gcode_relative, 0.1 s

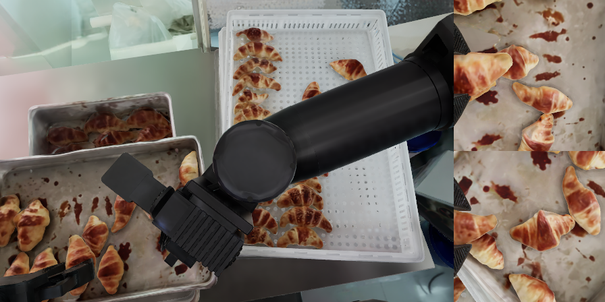R 243 91 329, 10 11 -99, 74 -67 0, 34. L 203 282 334, 29 -19 -94, 1 -98 20, 37. Camera 165 36 921, 36 -3 -93, -10 -100 0

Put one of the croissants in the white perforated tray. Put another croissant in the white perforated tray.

T1 G91 G1 X-0.1 Y0.3 Z-0.1 A0.0 B0.0 C0.0 S31.4
T2 G91 G1 X0.1 Y0.6 Z0.0 A0.0 B0.0 C0.2 S35.2
